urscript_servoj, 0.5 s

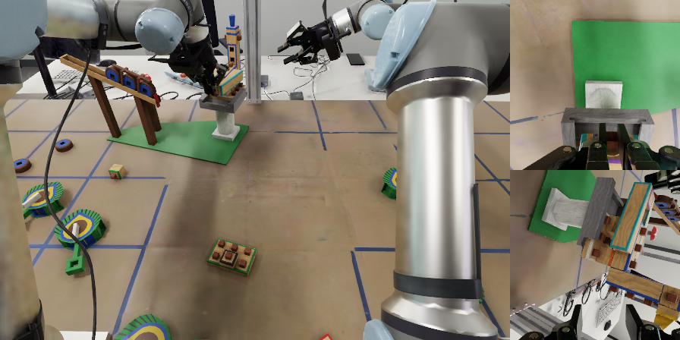R joints 84 -38 46 -97 -29 166, 860 -107 250, 9 87 -49, -17 50 85, 43. L joints -101 -115 -84 -52 89 185, 695 111 212, 30 -8 -95, 27 96 0, 13. Camera -67 -31 587, 74 2 -67, 2 -100 -1
servoj([1.4604, -0.6642, 0.8061, -1.6893, -0.5143, 2.8922]) # right
rq_move(129) # right
servoj([-1.7546, -2.0072, -1.4737, -0.9113, 1.5573, 3.2301]) # left
rq_move(217) # left

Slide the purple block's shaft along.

rq_move(127) # right
servoj([-1.7544, -1.9925, -1.4959, -0.9028, 1.5569, 3.2305]) # left
rq_move(255) # left
